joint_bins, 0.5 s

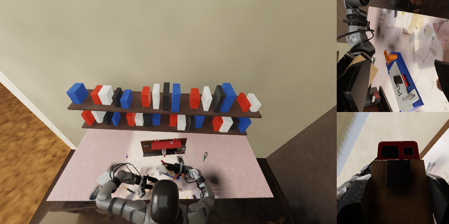R joints -43 -37 32 13 94 38 54, 268 15 146, 3 95 30, 56 23 -80, 54. L joints -54 94 -66 -12 18 -64 5, 163 78 100, -6 -92 -38, -28 38 -88, 71. Camera -69 12 1021, 70 1 -72, 4 -100 3

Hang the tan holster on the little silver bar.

128 128 128 129 128 128 128 133 147 128 108 128 64 133 103 229
